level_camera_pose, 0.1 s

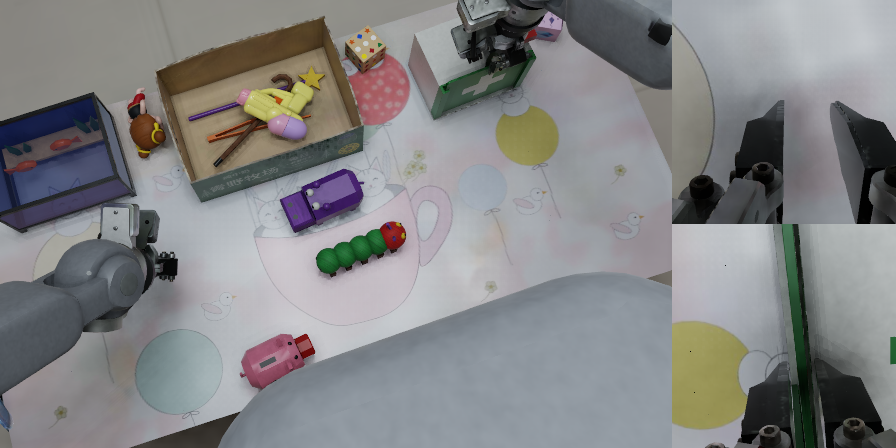R 243 1089 504, 0 100 0, -37 0 93, 14. L -269 1143 208, 2 96 27, 100 -1 -4, 22. Camera 1221, 0 97 22, 100 0 0
R561772376500600500463500593014 L433786302502596527600499496022

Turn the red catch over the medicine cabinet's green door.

R561769376
